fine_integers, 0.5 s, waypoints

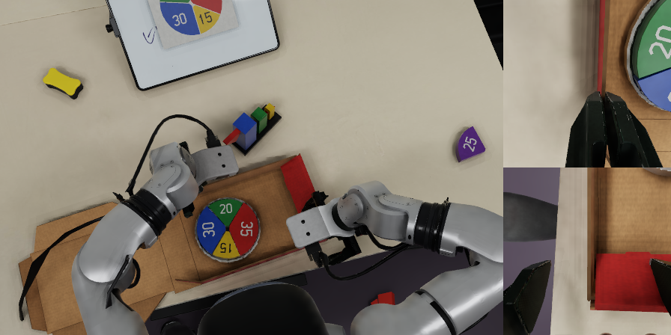R 188 -139 39, -5 38 -92, 100 8 -2, 81. L 326 36 46, 2 -14 -99, -100 -6 -1, 2. Camera 63 10 929, 29 -8 -95, -27 -96 0
18768,-13932,3944,-19089,-20658,-3603,8066,32556,3600,4598,22134,-20939,1668,241

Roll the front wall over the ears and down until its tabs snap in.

19763,-15425,4212,-14799,-24586,-2248,8022,32554,3574,4600,22134,-20947,1665,0
